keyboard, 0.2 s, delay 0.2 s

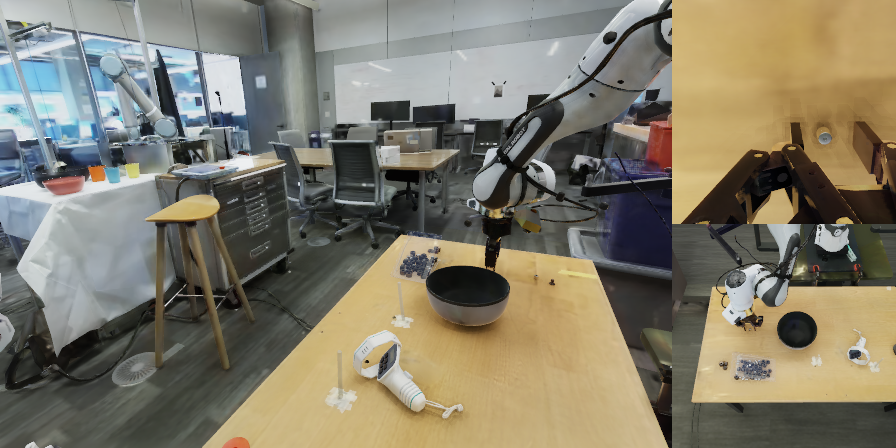R 416 451 832, 0 100 -1, -48 -1 -88, 40. Camera 469, -2 33 94, 100 5 0

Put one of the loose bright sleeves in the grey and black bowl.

> x8
